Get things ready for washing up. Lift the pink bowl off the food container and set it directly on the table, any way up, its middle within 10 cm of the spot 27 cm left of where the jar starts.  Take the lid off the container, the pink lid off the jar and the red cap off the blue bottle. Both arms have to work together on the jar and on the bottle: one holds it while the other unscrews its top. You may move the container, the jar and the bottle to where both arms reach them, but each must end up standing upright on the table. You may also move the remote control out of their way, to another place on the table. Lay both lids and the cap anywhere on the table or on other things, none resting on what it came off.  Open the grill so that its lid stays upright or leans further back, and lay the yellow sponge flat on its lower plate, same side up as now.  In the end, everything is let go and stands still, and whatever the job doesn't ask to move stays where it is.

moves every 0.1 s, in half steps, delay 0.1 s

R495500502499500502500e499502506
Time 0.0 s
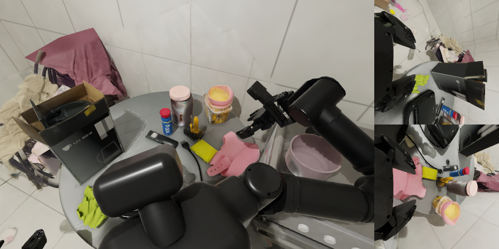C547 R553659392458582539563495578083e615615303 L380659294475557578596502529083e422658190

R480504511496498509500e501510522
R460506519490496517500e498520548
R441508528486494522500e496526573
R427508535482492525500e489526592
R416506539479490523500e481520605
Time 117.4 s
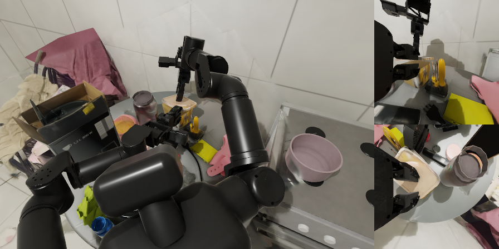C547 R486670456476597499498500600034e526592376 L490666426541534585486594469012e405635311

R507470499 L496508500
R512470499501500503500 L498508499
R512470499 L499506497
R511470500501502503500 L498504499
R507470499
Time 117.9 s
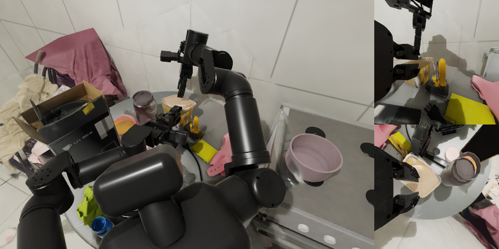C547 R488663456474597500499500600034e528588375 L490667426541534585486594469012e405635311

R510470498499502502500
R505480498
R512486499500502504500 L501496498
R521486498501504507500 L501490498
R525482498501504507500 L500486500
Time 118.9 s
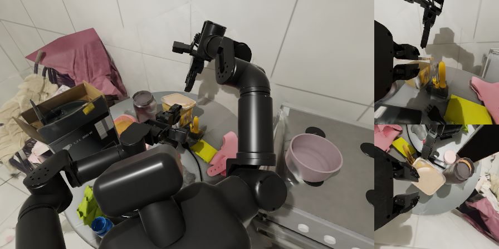C547 R498655456465594502506500600034e539581372 L490663426540535584485594468012e405634311

R510488498500502504500 L502478501
R510490498 L503474499
R513490499500502504500 L501468503
R510490498 L498468504
R510492498501502503500 L499472502
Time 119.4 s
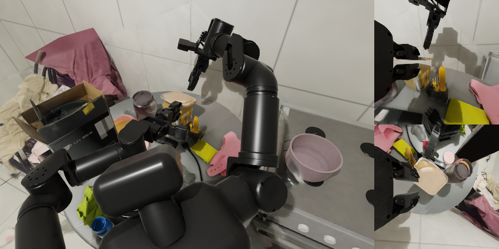C547 R501652455462593503508500600034e544579371 L490659426541535584485594468012e404633312

R505492498 L502474501
R508492497501500503500 L500478500
R508494497500500504500 L499478502
R507494499 L499480502
R503494499 L501480503
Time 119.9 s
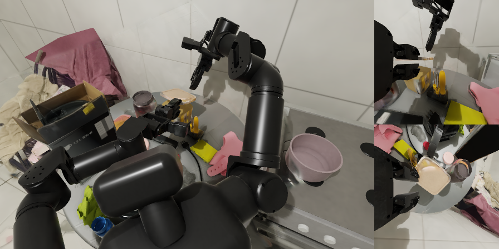C547 R504651455460591504510500599034e547578370 L490655426541535584485594468012e404631312

R499496497 L502482501
L502482501
L502484501
L502484501
L502484501
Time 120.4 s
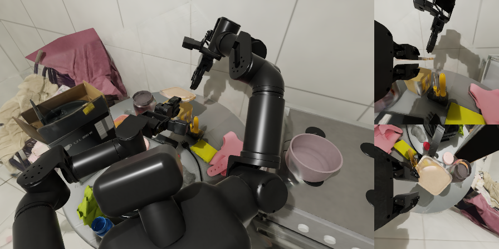C547 R504651455460591504510500600034e548577370 L490653426540535585485594468012e404630312

L502482501
L502482501
L502484501
L502484501
L502484501
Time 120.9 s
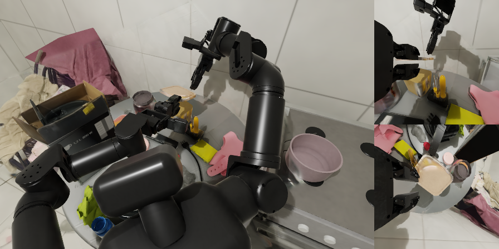C547 R504650455460591504509500600034e548577370 L489651426540535585485594468012e404629312

L502482501
L503486499
L503490499
L502492501
L502494501
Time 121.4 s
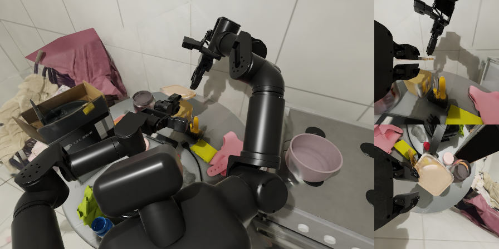C547 R504650455460591504509500600034e548577370 L490649426541535585485594469012e404628312

L502494501
L502494501
L500496500
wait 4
L496498498501500503490e496494498
L490496493507504508490e485482495
L481494485516508514490e469466486
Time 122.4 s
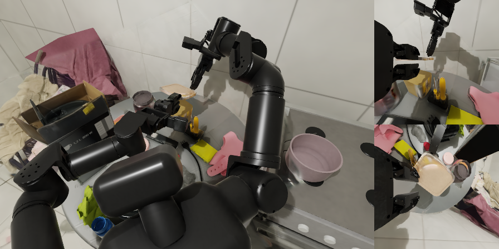C547 R504650455460591504509500600034e548577370 L489648426541534585484594470012e402626312

L469500473520512520490e453450477
L457502459521516522490e443436465
L441506447521518522490e436426451
L425510433520516520490e432418436
L414512419517516516490e434414424
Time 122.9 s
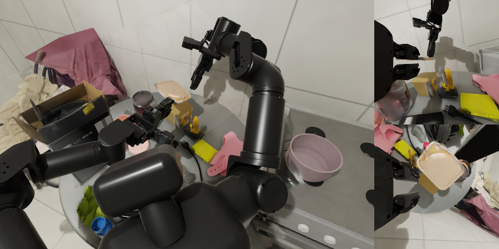C547 R504650455460591504509500600034e548577370 L480646416547524585468594492012e390613303

L407508405513514510490e437416410
L402496396511510500490e443422397
L409484391509508491490e451432390
L421474389507506484490e461446388
L434462393506502476490e469460389
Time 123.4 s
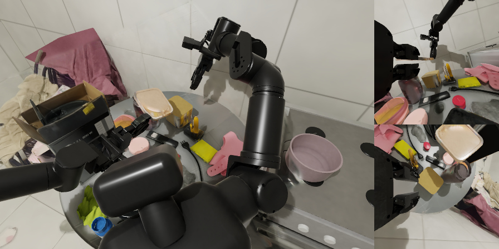C547 R504650455460591504509500600034e548577370 L458643390557512581469595508012e376595279

L451452401508500473490e477472395
L465448412508500473490e484484409
L476454428507500475490e490492425
L484462449507500479490e494498445
L490478469504500486490e497502468
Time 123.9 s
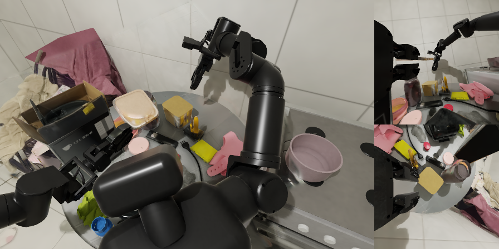C547 R504650455460591504509500600034e548577370 L449631368559492581492598516012e371589257

L495494487e498500486
hold
hold
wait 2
L499498497e498506495
L499490493503504493490e491524485
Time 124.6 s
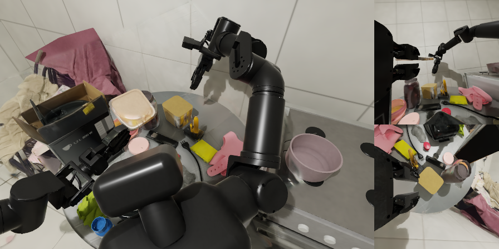C547 R504650455460591504509500600034e548577370 L448629365558488581496598517012e370590252

L494482484508508488490e485548471
L478484475509508484490e483570451
L461492465511508485490e485586432
L443510452510506487490e495594414
L422536440505502494490e509592397
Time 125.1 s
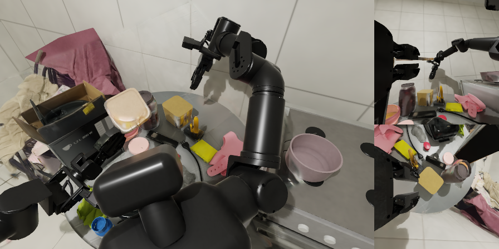C547 R504650455460591504509500600034e548577370 L444625358563476574508597524012e368604240

L408568427497496501490e525582382
L399600413490492508490e542564374
L400626396481490513490e556544376
L400644380470488517490e567522381
L412646366464488517490e571502392
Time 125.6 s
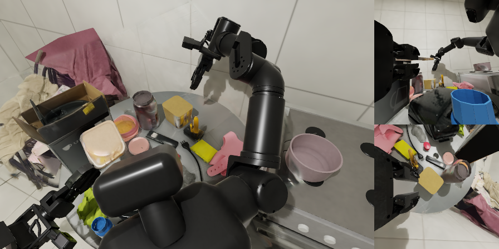C547 R504650455460591504509500600034e548577370 L422648335562485577503599517012e376621212

L424634362462490516490e569488411
L440614370463490514490e561480429
L456584394469492510490e549478450
L474548431480496506490e528484471
L488520473492498503490e511492490
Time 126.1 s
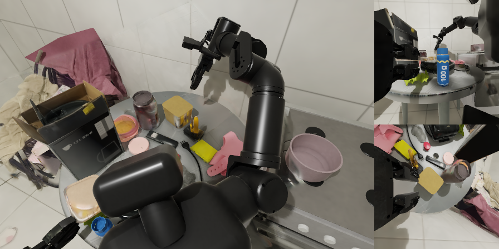C547 R504650455460591504509500600034e548577370 L407676304556515581491599487012e391619192

L496506494
hold
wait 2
L498508499
L498514499
L500518500
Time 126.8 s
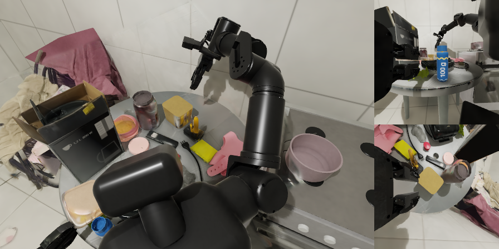C547 R504650455460591504509500600034e548577370 L406678302556517581490598486012e392618191

L500516500
L500514500
L500512500
L502510501
L502508501
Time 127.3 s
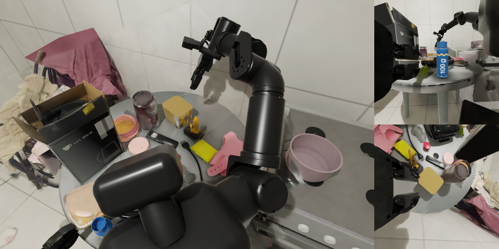C547 R504650455460591504509500600034e548577370 L406681302556518581490598485012e391618193

L500508500
L500508500
L500510500
L500510500
L499510502
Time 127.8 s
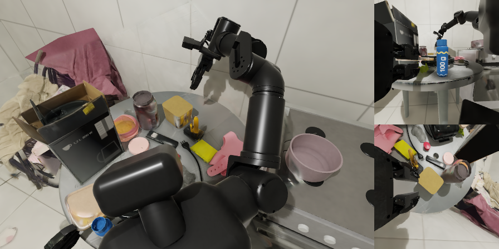C547 R504650455460591504509500600034e548577370 L406683302556518581490598485012e390619193

L499508502
L500510500
L500512500
L500512500
L501510498
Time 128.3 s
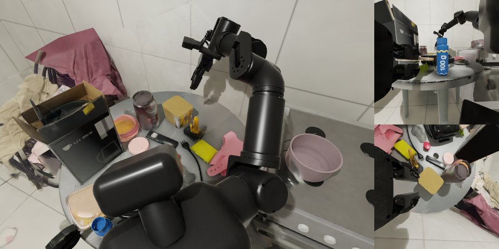C547 R504650455460591504509500600034e548577370 L406685302556517581491599486012e389619194

L499508497
L499506497
L499506497
L499506497
L501506498
L501504498
L501504498
hold
L500502500500500500517
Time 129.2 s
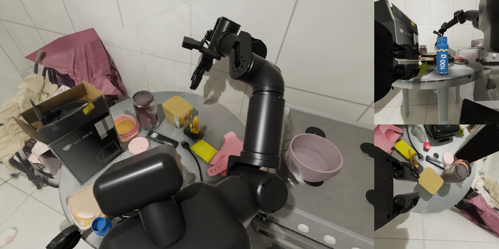C547 R504650455460591504509500600034e548577370 L406686302556517581490599486012e389619194

L500502500500500500517
L499496502500500500514
L501494503501500498506
L501492503
L501496503
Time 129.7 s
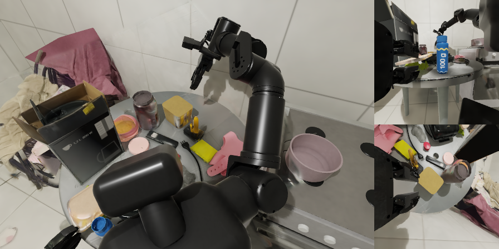C547 R504650455460591504509500600034e548577370 L406686302556518581490598485027e389619194

hold
hold
L493498490
L487496481
L481498478
L488500488
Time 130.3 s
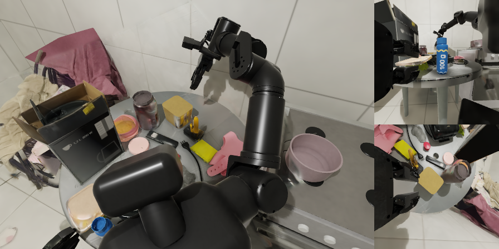C547 R504650455460591504509500600034e548577370 L404685300556517581491598485027e390619194

L492492490
L491482487
L489476486
L490478489
L493476492
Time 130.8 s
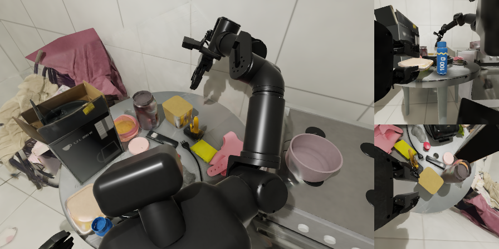C547 R504650455460591504509500600034e548577370 L402682296556518581491598485027e392618191

L495474496
L495472498
L496478498
L498490499
hold
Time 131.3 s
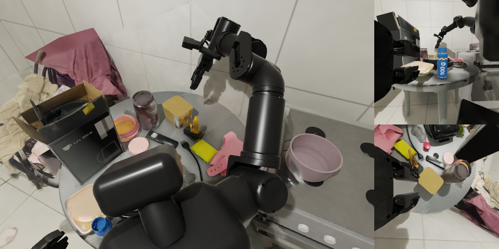C547 R504650455460591504509500600034e548577370 L401676296556517581491598485027e394617190

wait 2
R498502499e500500500
R490508498e501498498
R479520493504496502500e501496498
R468532483506492501500e504492495
R459540475506490501500e504492495
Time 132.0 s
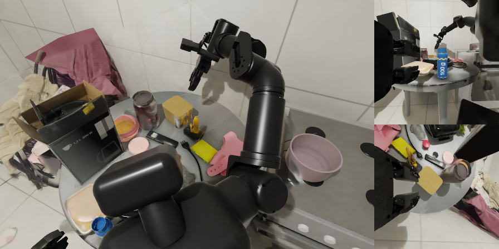C547 R501653455459591506508497600034e548577370 L401676295556518581491598485027e394617189

R445542466505488502500e504492495
R437548456507486503500e505490494
R428550445509484504500e506488492
R419550431510484507500e507486490
R414546417511484509500e507486490
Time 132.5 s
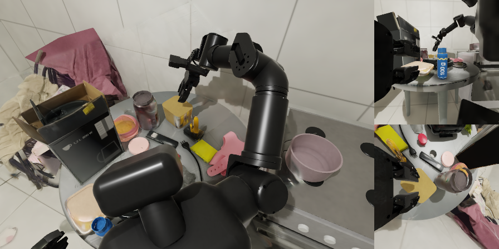C547 R486664446456589510497488599034e549574368 L401676295556518581491598485027e394617189

R411542400509482513500e508486488
R411538387509482515500e507486490
R412532375506484516500e507486490
R417522364506484516500e508486488
R423512355507484519500e509486489
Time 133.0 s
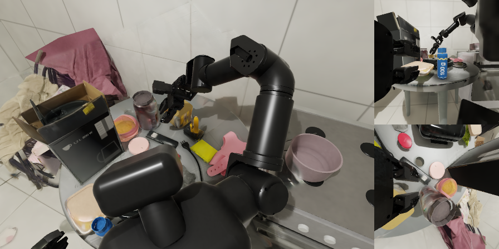C547 R464674420444582512486476596034e551571365 L401676295556518581491598485027e394617189

R432504349504486520500e509486489
R446498344503488519500e509488489
R456492344501490518500e508488488
R468486347500490520500e508488488
R479482357499492517500e508488488
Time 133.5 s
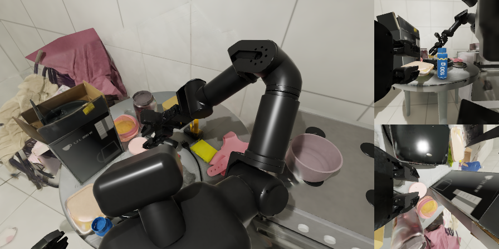C547 R448673384429570510482468593034e553567362 L401676295556518581491598485027e394617189

R492480367498494514500e507490490
R498476378496496514500e509492491
R504478394497498512500e506492492
R507480411496498509500e505494494
R509484427497498507500e504496495
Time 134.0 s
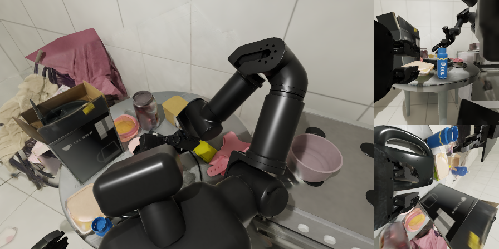C547 R447667355421560508484467593034e555565360 L401676295556518581491598485027e394617189

R508488449498500505500e502496496
R506492468e501498498
R501496487e501498498
hold
hold
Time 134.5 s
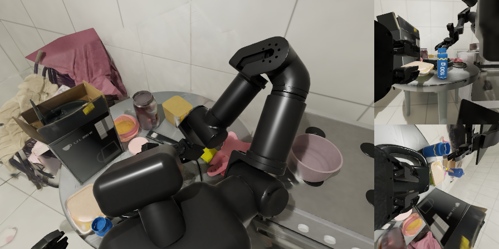C547 R448665346419558506484468593034e555565360 L401676295556518581491598485027e394617189

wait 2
R503510488500496500500e500510511
R510532454495488502500e495534531
R521552411488480503500e490562550
R528558381480476504500e489582559
R531546373478478505500e492590556
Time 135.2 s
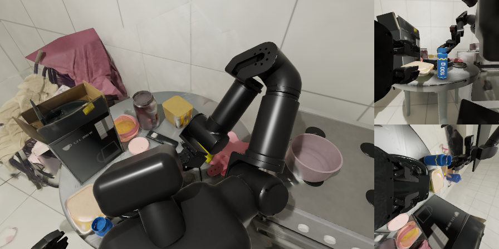C547 R450671334417555496475470592034e554572365 L401676295556518581491598485027e394617189

R528530390480482506500e496582542
R520514426486488507500e499556526
R510506469492496503500e500526511
R503502493
hold
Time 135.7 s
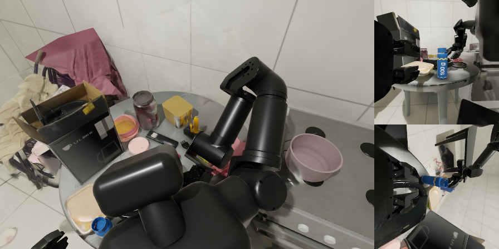C547 R455676315416550480466479592034e553586374 L401676295556518581491598485027e394617189

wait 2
R500510500
R500520500
R499524502
R500522500
R498518499502502501500e475510506
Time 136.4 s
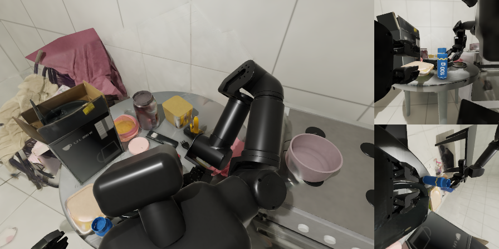C547 R455680315416550480466480592034e552589375 L401676295556518581491598485027e394617189

R498516499e473506506
R501516498
R500514500
R500512500
R500512500
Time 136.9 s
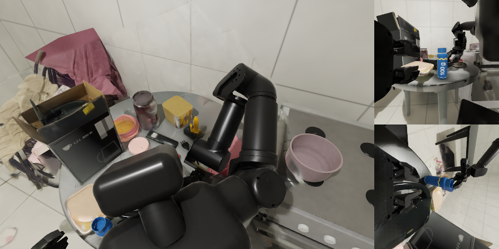C547 R454683315415550481467479592034e548592376 L401676295556518581491598485027e394617189

R499510502
R500510500
R498508499e482500501
R498510499e481498503
R500510500
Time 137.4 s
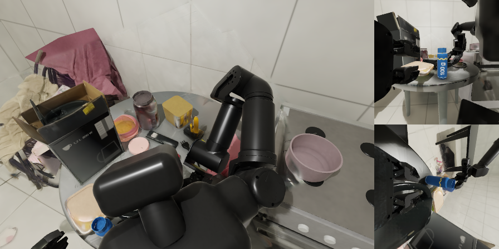C547 R454685315415550481467479592034e546594377 L401676295556518581491598485027e394617189

R502510501
R501510503
R501512503
R501512503
R500512504
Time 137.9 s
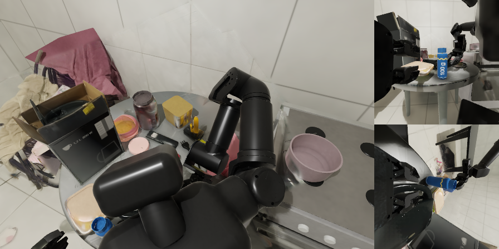C547 R454687315415550480467479592034e544595378 L401676295556518581491598485027e394617189

R498510504e485500500
R498506504e487496501
R500504504
R500504504
R500502504
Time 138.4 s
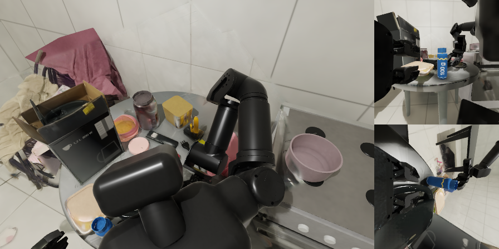C547 R454688315415550481467479592034e543596378 L401676295556518581491598485027e394617189

R498502504
hold
R499502502500500500465
R500500500500500500465
R502500495498498499473
R502500496498498499473
R502500496498500499473
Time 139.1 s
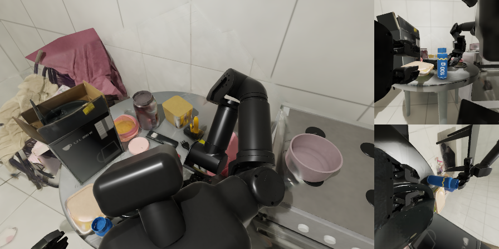C547 R454689316415550481467479592028e543595378 L401676295556518581491598485027e394617189

R501488498493500497490
R501476498487500494490
R497466501485500495490
R497464501484500497490
R497470501487500499490
